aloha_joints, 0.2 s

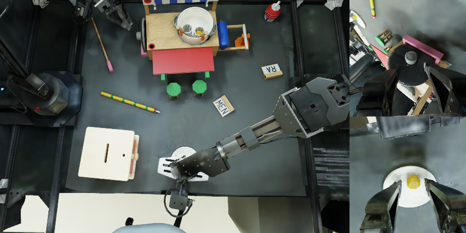R joints 26 42 -22 0 69 -55, -228 6 20, 0 1 -100, 14 99 1, 37. L joints 67 14 20 135 -81 70, 235 196 127, -52 -54 -66, 77 5 -64, 39. Camera -239 26 818, 22 1 -97, 2 -100 -1
[1.165, 0.253, 0.342, 2.353, -1.422, 1.218, 0.65, 0.445, 0.740, -0.389, -0.003, 1.204, -0.958, 0.61]

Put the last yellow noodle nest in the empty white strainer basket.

[1.165, 0.253, 0.342, 2.353, -1.422, 1.218, 0.66, 0.445, 0.741, -0.390, -0.003, 1.204, -0.958, 0.20]
